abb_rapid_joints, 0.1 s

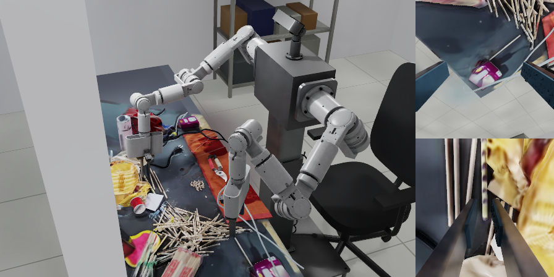R joints -33 96 85 -31 13 80 -91, 590 -162 28, 10 22 -97, 99 11 13, 17. L joints -143 -65 124 -108 -62 133 -16, 414 438 230, -3 1 -100, -62 -78 1, 94. Camera 869 1410 1292, -28 -78 -56, -94 34 0
T_ROB_R: MoveAbsJ [-33.4,96.1,85.0,-31.1,13.0,80.2,-90.5], vmax, fine, tool0;
T_ROB_R: g_MoveTo 17.2;
T_ROB_L: MoveAbsJ [-142.6,-64.6,123.6,-107.6,-62.3,132.7,-16.1], vmax, fine, tool0;
T_ROB_L: g_MoveTo 94.0;

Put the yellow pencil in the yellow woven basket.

T_ROB_R: MoveAbsJ [-33.1,96.2,85.2,-30.0,12.8,79.4,-90.8], vmax, fine, tool0;
T_ROB_R: g_MoveTo 16.2;
T_ROB_L: MoveAbsJ [-142.2,-64.4,123.5,-108.2,-62.4,132.7,-16.3], vmax, fine, tool0;
